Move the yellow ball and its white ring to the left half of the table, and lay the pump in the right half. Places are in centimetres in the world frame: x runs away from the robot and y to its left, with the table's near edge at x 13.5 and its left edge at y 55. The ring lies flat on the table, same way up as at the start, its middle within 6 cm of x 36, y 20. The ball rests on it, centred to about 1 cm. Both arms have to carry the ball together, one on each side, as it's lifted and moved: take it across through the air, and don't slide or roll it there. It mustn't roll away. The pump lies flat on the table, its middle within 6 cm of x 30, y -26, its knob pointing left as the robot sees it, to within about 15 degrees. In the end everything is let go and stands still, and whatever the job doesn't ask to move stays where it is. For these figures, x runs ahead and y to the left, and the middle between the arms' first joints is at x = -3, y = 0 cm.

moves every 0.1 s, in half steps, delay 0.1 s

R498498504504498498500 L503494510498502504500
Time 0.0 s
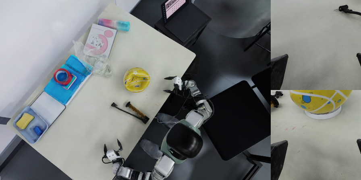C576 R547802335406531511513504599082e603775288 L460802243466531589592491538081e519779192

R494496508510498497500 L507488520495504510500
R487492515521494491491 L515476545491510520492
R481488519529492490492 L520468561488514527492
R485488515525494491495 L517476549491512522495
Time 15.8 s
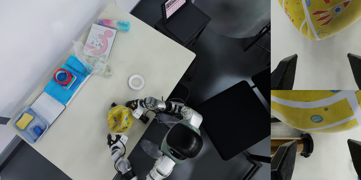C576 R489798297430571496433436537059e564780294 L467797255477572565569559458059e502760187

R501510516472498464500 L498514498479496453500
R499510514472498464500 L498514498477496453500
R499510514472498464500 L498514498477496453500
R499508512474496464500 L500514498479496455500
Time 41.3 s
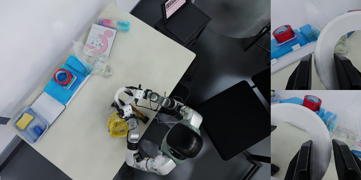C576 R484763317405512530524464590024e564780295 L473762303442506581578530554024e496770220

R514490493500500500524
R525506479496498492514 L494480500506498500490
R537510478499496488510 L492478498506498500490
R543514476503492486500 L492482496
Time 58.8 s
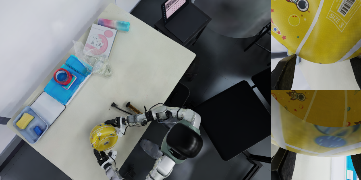C576 R455800268407536489462409515059e542771286 L445798233443535574536592483061e504757184

R538480536498500498496 L498488434494494500500
R544466531 L510474428492494500500
R539456516500502498490 L515462445496494500500
R532454506500502500492 L512456469
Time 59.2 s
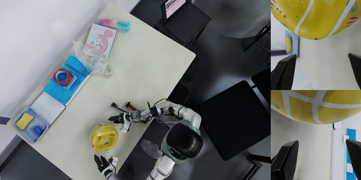C576 R462796273408537487461409515053e547773293 L448795224444538574537591481061e505753181

R518472509500504500495 L503472480500494502500
R507490510 L493486484498492504500
R501502514 L487498485498492502500
R501504514500506498500 L487502481494492502500
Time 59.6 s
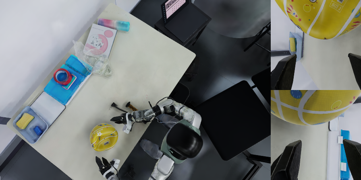C576 R464792272408536487462409515049e550773295 L450791224444536575536592483061e507748179

R501504514500506498500 L487504479494492502500
R501506516500506498500 L489506479494492500500
R499504512 L491504483496494500500
R500504508 L495504488
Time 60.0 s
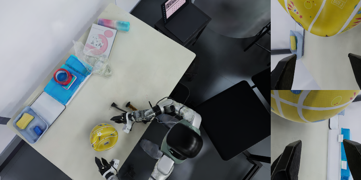C576 R465792273408537488462409515049e550774295 L449791222442536573536592483061e507748179

R500504506 L498504492
L500502496
hold
hold
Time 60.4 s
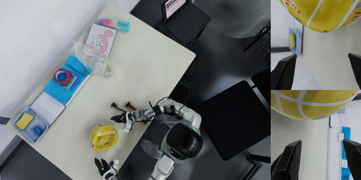C576 R464793274408537489461409515049e550774295 L448791221442537572537591482061e507748179

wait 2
R500498500e500500500
R500496500496502502500e500500502
R498494500492504502500e500498502
R498490500486504505500e500498502
R496488500480506507500e502498504
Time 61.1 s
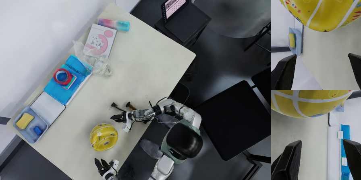C576 R464792275407536490463409520049e550773295 L448791221442537572537591482061e507748179

R496482500475508509500e502498504
R496480506471512508500e502498504
R495478512467516510500e502498504
R495478516463518510500e502498506
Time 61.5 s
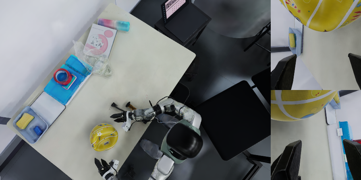C576 R463789276405529492470412536049e550773296 L448791221442537572537591482061e507748179

R497482520461522510500e502496506
R499484524461524510500e504496508
R502488528459526508500e504496508
R504490530460528506500e504496508
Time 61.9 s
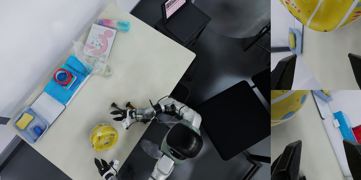C576 R463787281403523500481421559049e551773297 L448791221442537572537591482061e507748179

R506494532458532502500e502496508
R510502537460534500500e502496508
R516510537460536496500e504496508
R520514535462536494500e504496508
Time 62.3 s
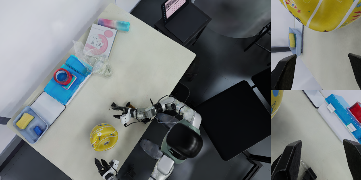C576 R465787288404525515496438578049e552772298 L448791221442537572537591482061e507748179

R524520531463536490500e504496508
R530526530465534488500e503494510
R535528526467534484500e503494510
R537530520471532482500e504494508
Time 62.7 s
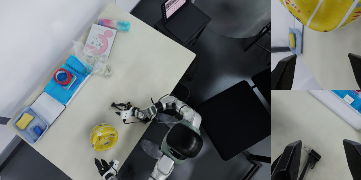C576 R470792295411536529511455588049e553772300 L448791221442537572537591482061e507748179

R541532514473530478500e502496506
R543532513475528477500e504494508
R548530507477526475500e504494508
R548530501480522473500e504494508
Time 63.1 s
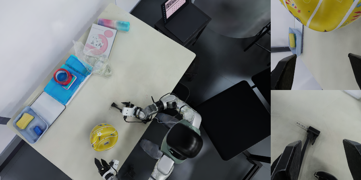C576 R478798297424552538521465591049e553771301 L448791221442537572537591482061e507748179

R548526497481518475500e504494508
R548522497483516475500e504496508
R546518495487514475500e504496506
R545516491487510475500e502496504
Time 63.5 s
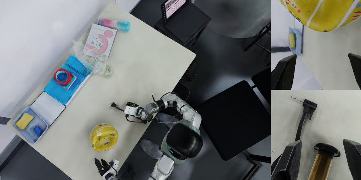C576 R486802297437567540527470592049e554771303 L448791221442537572537591482061e507748179

R543514490489508477500e502496506
R539510492491506479500e502496506
R533508490493504482500e502496504
R529504492495502484500e500496504
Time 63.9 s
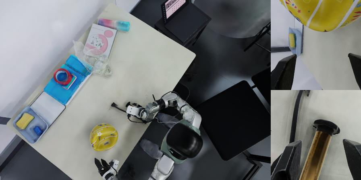C576 R493805296448576539527471592049e555770303 L448791221442537572537591482061e507748179

R522502493495502488500e500498504
R516500495497500490500e500498502
R508500496496500494500e500498502
R504500498e500498502
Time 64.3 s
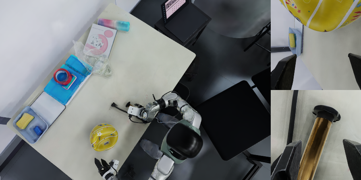C576 R496805296454580538526471592049e555770304 L448791221442537572537591482061e507748179

hold
hold
hold
hold
hold
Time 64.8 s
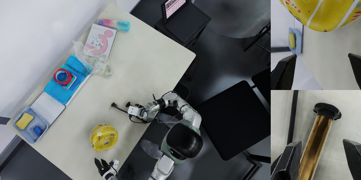C576 R496805295454580537525472593049e555770304 L448791221442537572537591482061e507748179

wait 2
R498510504
R496522508
R494538508502498500500
R496550508
